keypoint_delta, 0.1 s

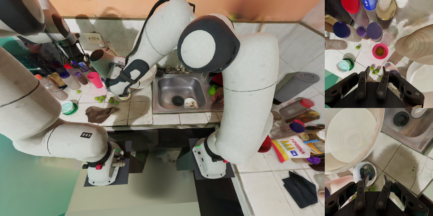R -259 603 507, 5 97 22, 61 15 -78, 54. L -532 496 625, 0 100 0, 79 0 61, 46. Camera 882, 3 85 53, 100 -3 0

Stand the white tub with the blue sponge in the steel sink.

R491508501500500500499500500 L500500500504500503496500497
